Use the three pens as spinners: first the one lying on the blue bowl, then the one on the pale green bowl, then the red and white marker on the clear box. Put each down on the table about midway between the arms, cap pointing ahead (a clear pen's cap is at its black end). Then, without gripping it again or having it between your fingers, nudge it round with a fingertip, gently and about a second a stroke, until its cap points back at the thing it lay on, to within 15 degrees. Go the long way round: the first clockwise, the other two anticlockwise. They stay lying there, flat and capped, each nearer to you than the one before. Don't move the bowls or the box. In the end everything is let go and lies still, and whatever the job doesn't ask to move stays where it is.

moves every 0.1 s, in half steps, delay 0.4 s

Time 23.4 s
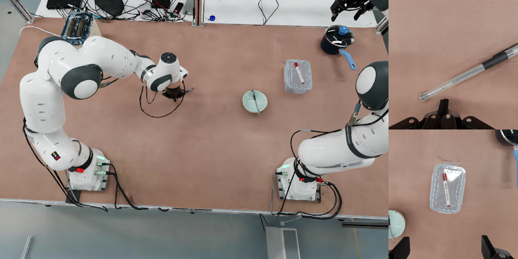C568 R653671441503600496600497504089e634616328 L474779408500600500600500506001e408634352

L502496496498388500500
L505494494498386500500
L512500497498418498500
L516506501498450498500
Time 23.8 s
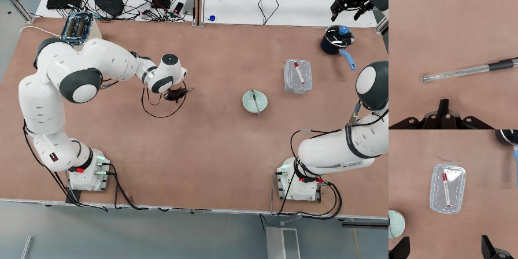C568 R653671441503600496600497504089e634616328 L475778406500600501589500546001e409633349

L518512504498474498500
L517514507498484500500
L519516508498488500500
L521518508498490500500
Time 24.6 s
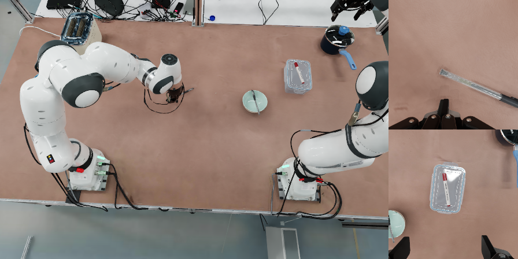C568 R653671441503600496600497504089e634616328 L474778406500600501560500580001e411633346

L523516510498490500500
L521514508498494500500
L514512505
L508508501
hold
L498496500
L496492498
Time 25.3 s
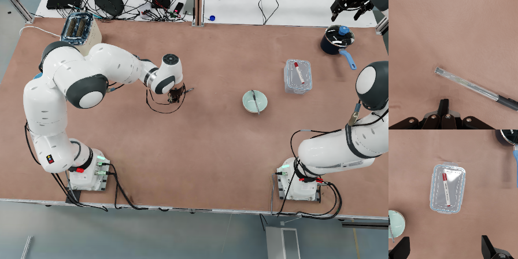C568 R653671441503600496600497504089e634616328 L477780407500600500557500582001e413635347

L496492498
L498496498
L500496500
L502498502
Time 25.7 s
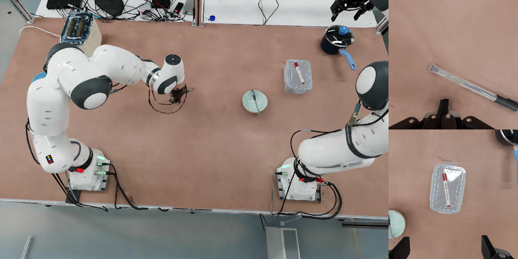C568 R653671441503600496600497504089e634616328 L478781408500600500557500582001e415636347

L504498504
L504500504
hold
hold
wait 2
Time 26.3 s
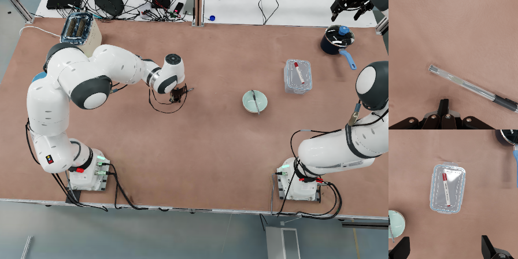C568 R653671441503600496600497504089e634616328 L478781408500600500557500582001e415636347

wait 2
L489506517
L479506532
L473506542
L472504545
L468502547500508500500
L466502545500514500500
L462504553500518500500
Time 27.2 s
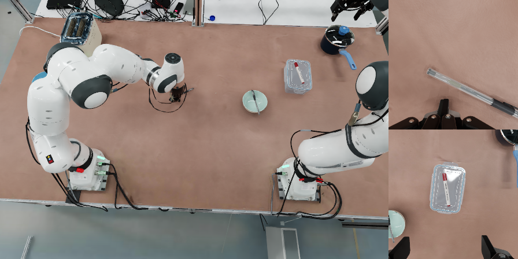C568 R653671441503600496600497504089e634616328 L476781411500600500555501583001e414637348

L461504561500520498500
L466504571500522500500
L472504577500522500500
L488502575500522500500
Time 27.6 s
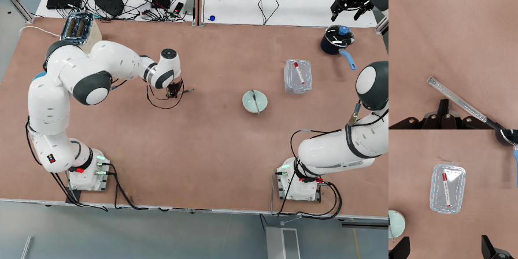C568 R653671441503600496600497504089e634616328 L471782417499600500558500582001e413637352

L498504572500522500500
L509502561500524500500
L512502553500524500500
L513502539500524500500
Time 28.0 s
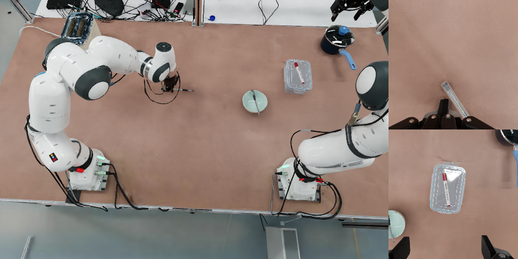C568 R653671441503600496600497504089e634616328 L466782428500600500564500577001e412639356

L512500529500524500500
L508502519500524500500
L503502512500524500500
L501504514500524502500
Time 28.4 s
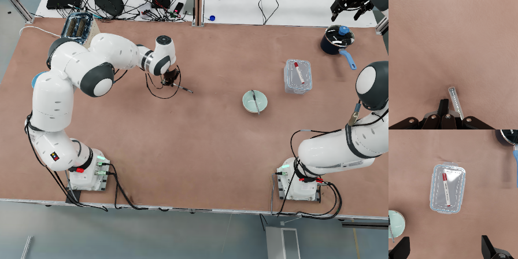C568 R653671441503600496600497504089e634616328 L467781436500600500570500571001e412642360

L501504518500524502500
L506504528502524502500
L511504537502524502500
L520504548502526502500
